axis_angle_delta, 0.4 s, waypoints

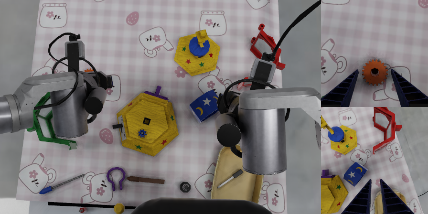R 347 -168 159, 41 -12 -91, -29 -96 0, 21. L 442 215 22, 49 6 -87, 13 -99 1, 70. Camera 162 15 968, 21 1 -98, 3 -100 0

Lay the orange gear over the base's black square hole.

right position: 0.0 0.0 0.0; gripper: 2.2
left position: 0.3 0.0 -0.6; rotation: 0.50 0.76 -0.41 0.1; gripper: 7.1
